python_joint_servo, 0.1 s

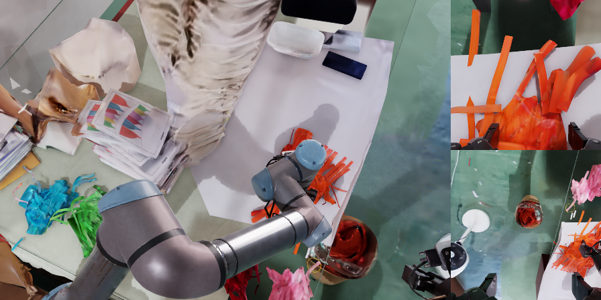R joints 44 -127 110 -94 -70 -41, 373 -344 425, 50 -2 -87, 1 100 -1, 88. L joints 50 -53 85 -119 -87 -36, 614 -41 23, 0 7 -100, 6 100 7, 83. Camera 87 -8 1255, 45 14 -88, 30 -95 0
right.servo_j([0.769, -2.222, 1.914, -1.646, -1.220, -0.719])
right.gripper.move(0.088)
left.servo_j([0.881, -0.916, 1.476, -2.074, -1.522, -0.627])
left.gripper.move(0.083)

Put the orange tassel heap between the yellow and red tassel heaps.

left.servo_j([0.882, -0.911, 1.481, -2.084, -1.522, -0.625])
left.gripper.move(0.084)
